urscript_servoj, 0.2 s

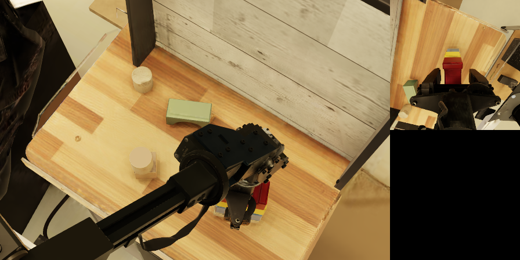R joints -15 4 30 1 58 -128, 265 -70 89, -2 0 -100, -93 -37 2, 51. Camera 84 -123 771, 30 20 -93, 55 -84 0
servoj([-0.2632, 0.0614, 0.5156, 0.0237, 1.0154, -2.2275])
rq_move(4)

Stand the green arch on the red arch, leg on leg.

servoj([-0.2263, -0.0121, 0.4221, 0.0227, 1.1711, -2.1911])
rq_move(1)
